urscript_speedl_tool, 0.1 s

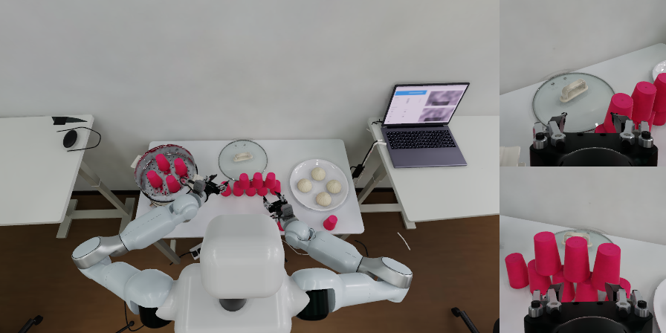R 87 1243 582, -31 51 80, 93 0 36, 61. L -140 1192 642, 40 57 72, 88 -1 -48, 61. Camera 1414, -1 86 51, 100 1 0

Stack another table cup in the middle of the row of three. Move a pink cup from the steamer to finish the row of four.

speedl(in_tool([-0.188, -0.140, -0.117, 0.32, -0.02, -0.13]), a=5) # right
rq_move(66) # right
speedl(in_tool([-0.026, -0.224, -0.170, 0.37, -0.11, -0.26]), a=5) # left
rq_move(65) # left
